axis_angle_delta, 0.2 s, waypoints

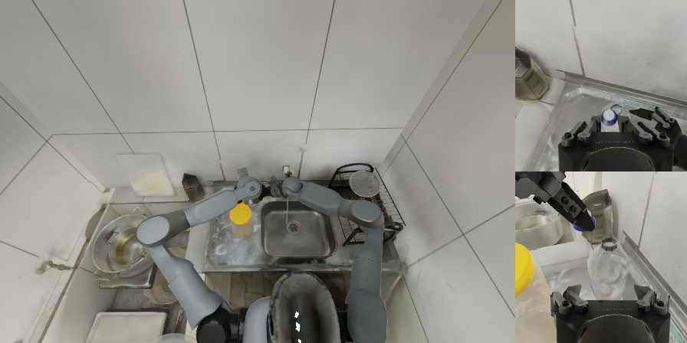R 628 155 145, 27 77 -58, 94 -33 0, 83. L 602 177 253, 59 17 -79, 28 -96 0, 26. Camera -55 77 1184, 63 2 -77, 0 -100 -2

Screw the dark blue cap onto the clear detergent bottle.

right position: 0.3 0.9 -0.2; gripper: 8.3
left position: -0.1 -0.4 -0.1; rotation: -0.26 -0.28 -0.92 0.7; gripper: 1.5
